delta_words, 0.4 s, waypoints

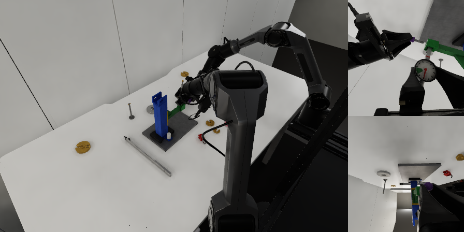R 80 599 738, -48 70 -53, 75 0 -67, 14. L 33 523 684, -35 65 67, -61 38 -69, 48. Camera 686, 0 69 72, 100 0 0

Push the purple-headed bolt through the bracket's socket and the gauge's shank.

R right 0 close 14 L down 7 near 1 tipaway 0 close 44
